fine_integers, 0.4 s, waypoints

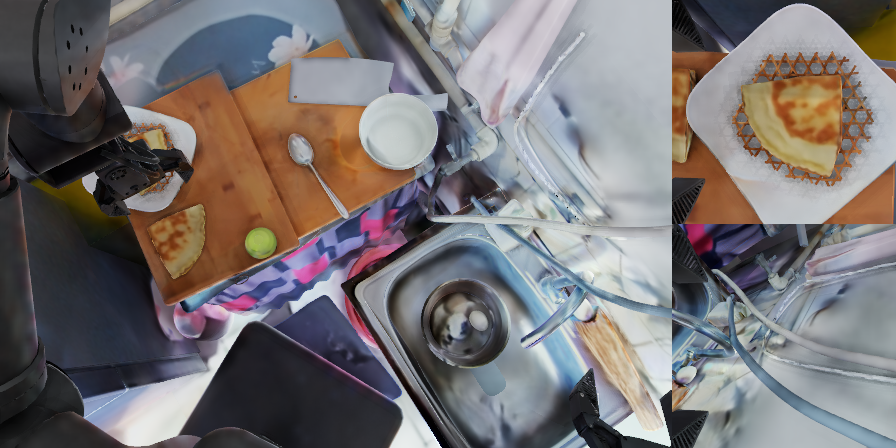R 374 -342 199, 78 21 -59, 27 -96 1, 103. L 258 414 72, -3 2 -100, 88 -47 -3, 103. Camera 215 28 966, 17 10 -98, 52 -86 0
37393,-34229,19936,-26775,-3718,-13571,10300,25843,41447,7171,-26650,-16071,239,10300

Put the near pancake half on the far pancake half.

37393,-34229,19936,-26775,-3718,-13571,10300,21599,34415,6900,-26885,-15602,240,10297
